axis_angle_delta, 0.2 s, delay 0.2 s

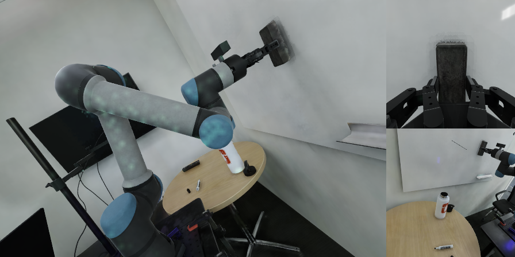R 373 -535 537, 58 -81 0, -81 -58 1, 42. Camera -299 -545 546, 85 49 -18, 35 -79 -50

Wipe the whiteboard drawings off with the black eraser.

position: -2.5 2.8 2.9; rotation: 0.62 0.56 -0.56 0.3; gripper: 0.3
